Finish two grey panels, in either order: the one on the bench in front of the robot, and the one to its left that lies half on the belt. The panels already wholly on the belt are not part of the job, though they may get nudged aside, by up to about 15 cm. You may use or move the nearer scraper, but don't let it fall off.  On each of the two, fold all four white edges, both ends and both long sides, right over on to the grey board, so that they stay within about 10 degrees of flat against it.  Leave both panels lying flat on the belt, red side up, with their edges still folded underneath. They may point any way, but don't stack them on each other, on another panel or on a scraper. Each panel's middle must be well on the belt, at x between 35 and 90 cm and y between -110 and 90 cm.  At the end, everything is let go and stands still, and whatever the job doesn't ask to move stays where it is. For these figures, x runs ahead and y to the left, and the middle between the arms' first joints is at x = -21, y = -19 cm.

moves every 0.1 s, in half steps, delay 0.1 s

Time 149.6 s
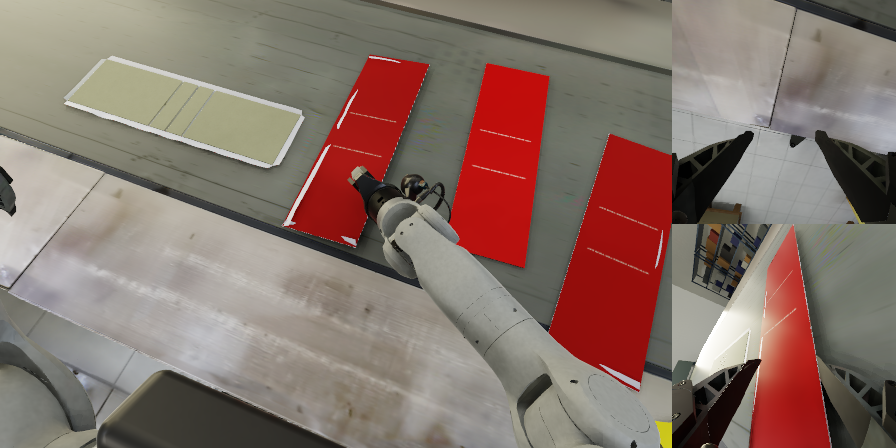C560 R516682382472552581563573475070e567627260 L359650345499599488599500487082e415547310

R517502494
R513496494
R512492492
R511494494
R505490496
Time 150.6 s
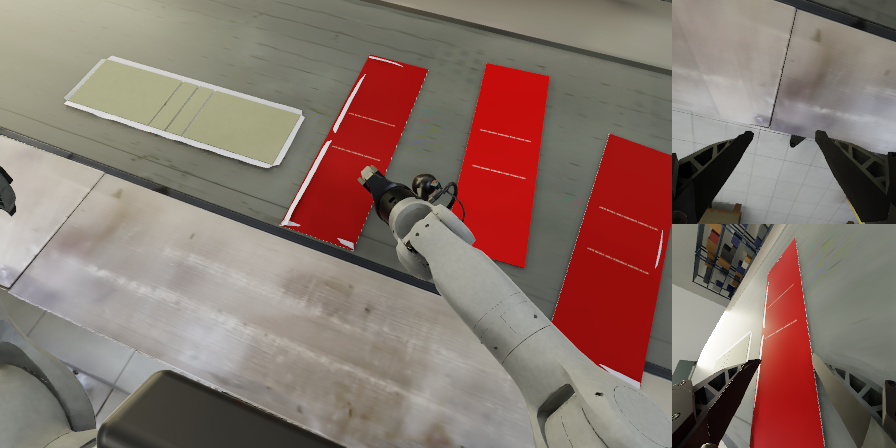C560 R520679380472552581563573475070e572625257 L359650345499599488599500487082e415547310

R503490501
R503490501
R502490499
R502490499
R503492501
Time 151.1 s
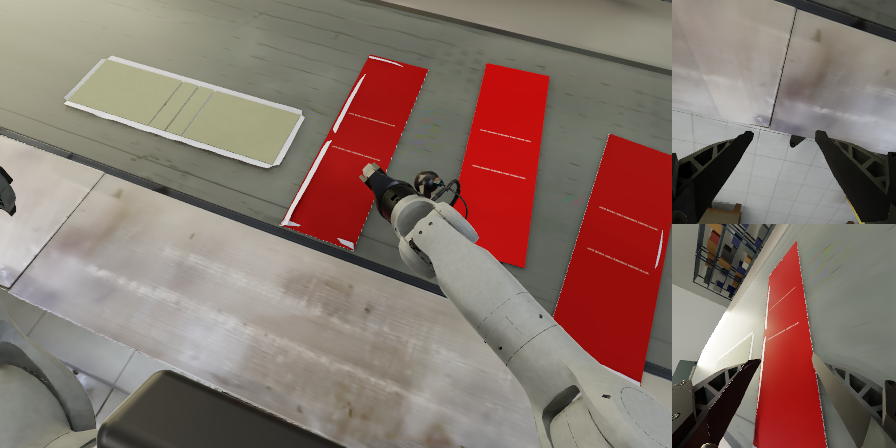C560 R521677380472552581563573475070e573625257 L359650345499599488599500487082e415547310

R503492501
R503492501
R502492499
R502492499
R503492501
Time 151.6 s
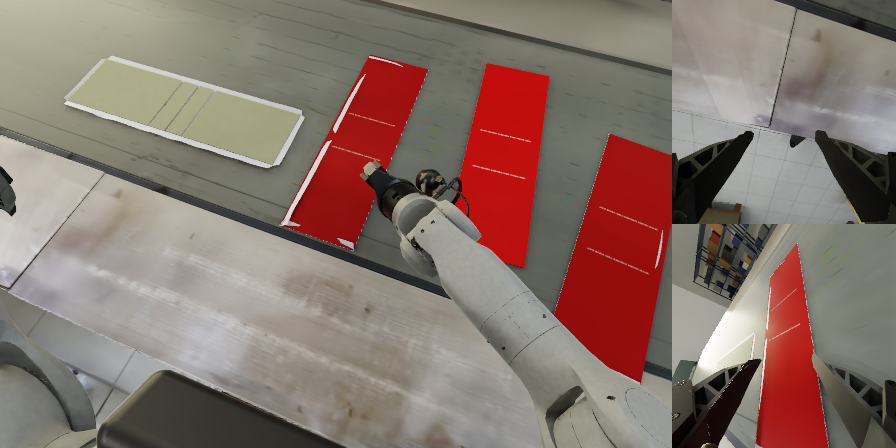C560 R521675380472552581563573475070e573624257 L359650345499599488599500487082e415547310

R501492502
R503492501
R502492499
R503492501
R501494502
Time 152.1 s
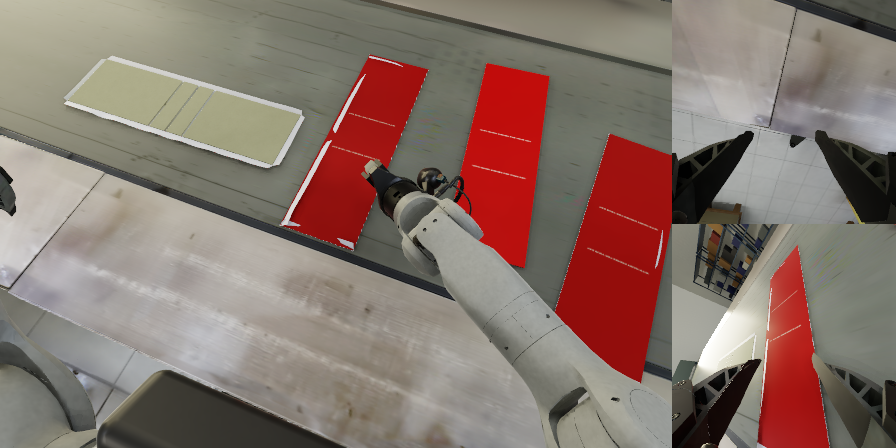C560 R521674380472552581563573475070e574624257 L359650345499599488599500487082e415547310

hold
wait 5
R502498493e505500496
R506490479e516496484
R508480460502502499500e530492469
R505472439e543488457
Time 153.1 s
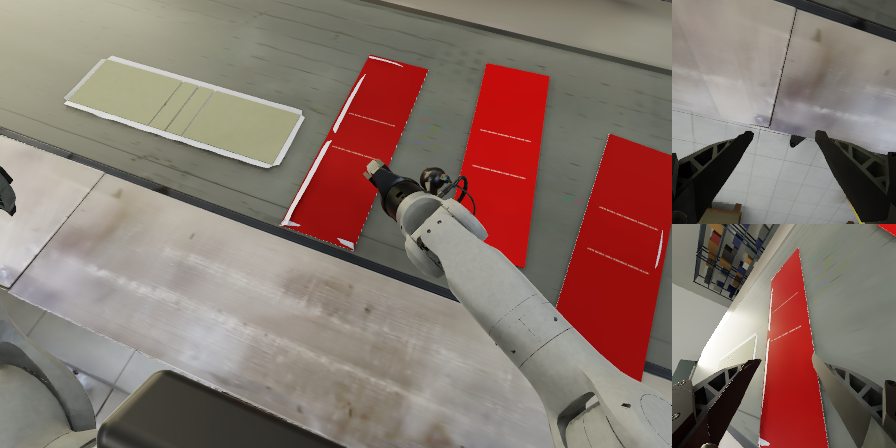C560 R523671377473552581563573475070e577622254 L359650345499599488599500487082e415547310

R499470420e548486446
R496468411e548482440
R493470408e543480439
R490474413e536480444
R489478428498498501500e527484455
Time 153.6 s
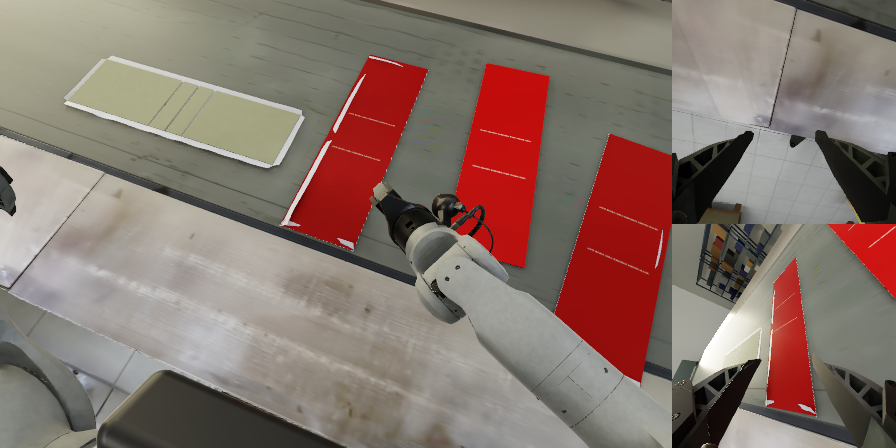C560 R524663358473551582563573475070e588618241 L359650345499599488599500487082e415547310

R491488453e516490472
R493496479e506496487
R497504492
R499504498
hold
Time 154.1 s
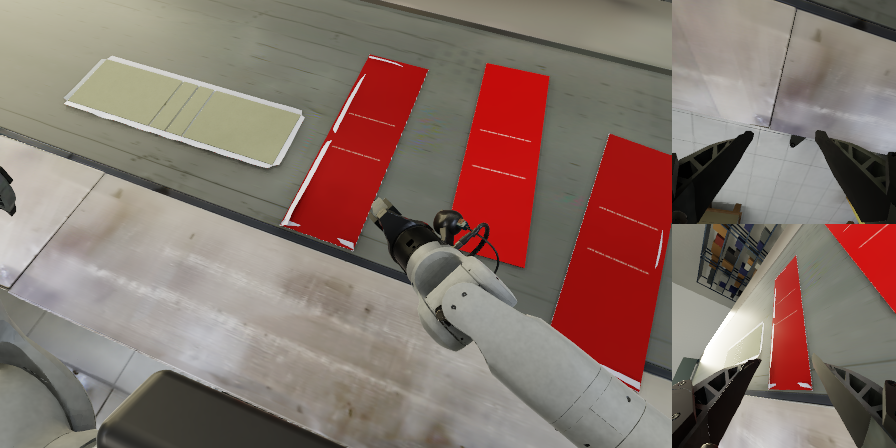C560 R523660350473552581564573475070e591616236 L359650345499599488599500487082e415547310

hold
hold
hold
hold
hold
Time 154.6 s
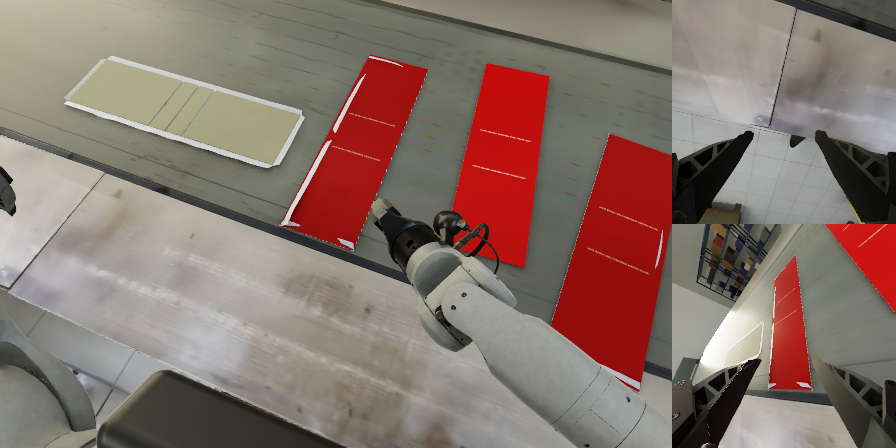C560 R523661350473552581564573475070e591616236 L359650345499599488599500487082e415547310

hold
hold
hold
hold
hold
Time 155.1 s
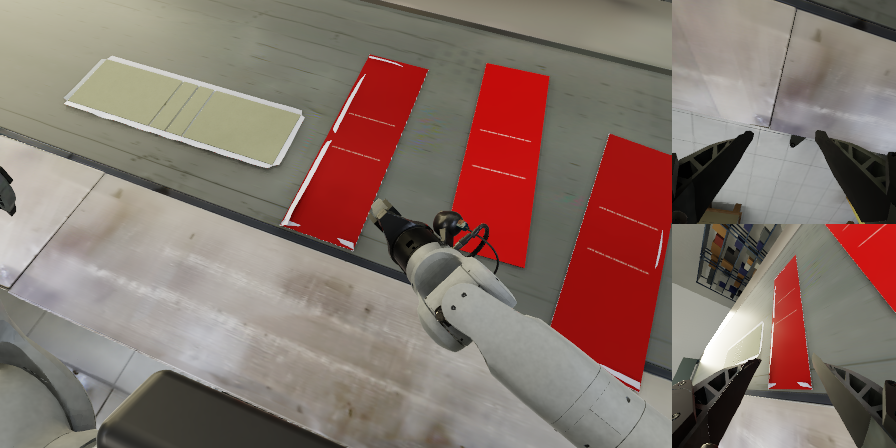C560 R523661350473552581563573475070e591616236 L359650345499599488599500487082e415547310

done
